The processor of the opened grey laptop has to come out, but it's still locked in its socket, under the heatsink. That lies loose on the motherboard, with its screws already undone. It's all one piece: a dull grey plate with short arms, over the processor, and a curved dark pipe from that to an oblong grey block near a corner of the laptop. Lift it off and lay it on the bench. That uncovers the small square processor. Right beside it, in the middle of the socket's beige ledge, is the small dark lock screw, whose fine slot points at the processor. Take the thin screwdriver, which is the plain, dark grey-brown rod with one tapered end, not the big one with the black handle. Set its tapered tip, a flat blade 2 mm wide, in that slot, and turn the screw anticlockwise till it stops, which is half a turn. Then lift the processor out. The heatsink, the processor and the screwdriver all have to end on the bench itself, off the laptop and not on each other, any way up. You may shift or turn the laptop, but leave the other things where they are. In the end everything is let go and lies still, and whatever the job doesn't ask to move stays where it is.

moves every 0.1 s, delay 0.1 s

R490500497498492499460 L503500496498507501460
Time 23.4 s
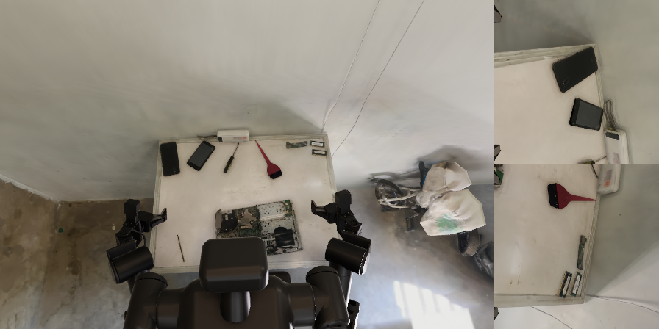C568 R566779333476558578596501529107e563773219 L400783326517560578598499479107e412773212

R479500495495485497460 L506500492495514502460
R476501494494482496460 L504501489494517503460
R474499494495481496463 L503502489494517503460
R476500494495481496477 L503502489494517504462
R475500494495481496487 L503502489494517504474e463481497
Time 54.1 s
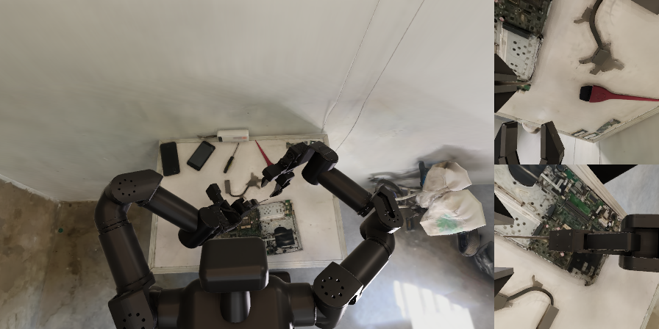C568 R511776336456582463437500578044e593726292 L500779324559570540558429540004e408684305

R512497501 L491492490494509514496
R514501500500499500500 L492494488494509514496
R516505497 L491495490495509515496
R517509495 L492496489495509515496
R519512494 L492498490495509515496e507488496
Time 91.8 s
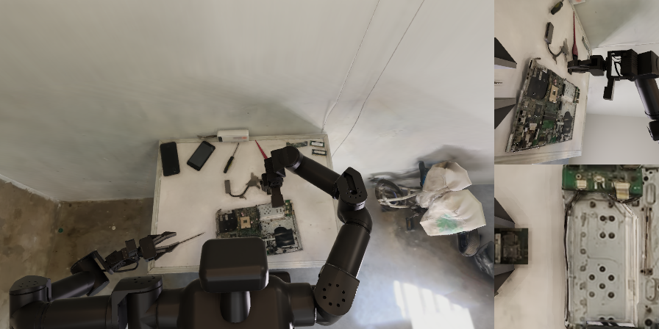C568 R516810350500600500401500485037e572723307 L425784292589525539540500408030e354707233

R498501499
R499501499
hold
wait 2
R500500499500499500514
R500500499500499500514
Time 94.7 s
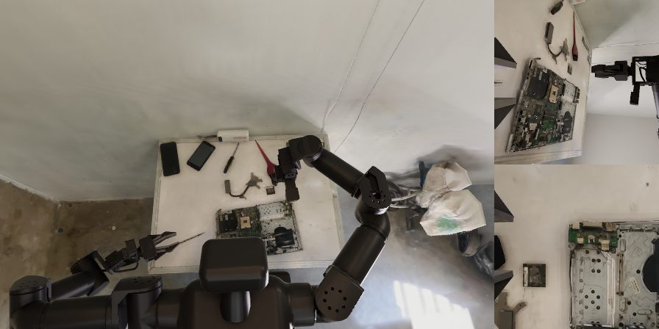C568 R527789349500600500401500484050e583713303 L425784292589525539540500408030e354707233

hold
hold
hold
hold
hold
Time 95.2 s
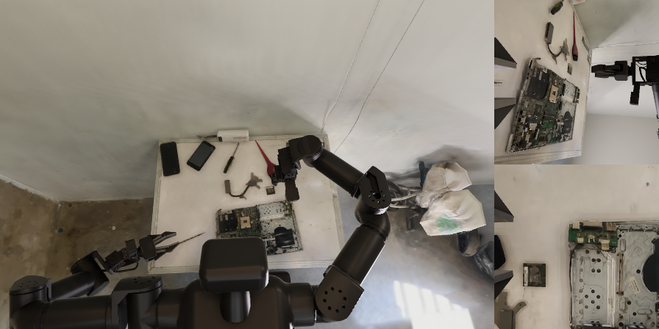C568 R527789349500600500401500484050e583713303 L425784292589525539540500408030e354707233

done
